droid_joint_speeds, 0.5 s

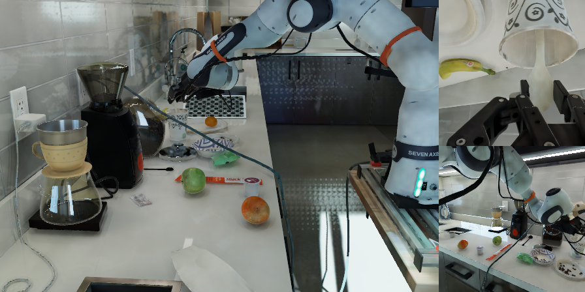R joints -31 52 -2 -81 21 181 -18, 730 -515 159, 61 -43 -67, 57 82 0, 33. Camera 437 1143 490, 7 -95 -30, -100 -7 0

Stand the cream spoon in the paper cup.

[-0.02, 0.03, 0.03, 0.02, -0.01, 0.02, -0.02, 0.36]
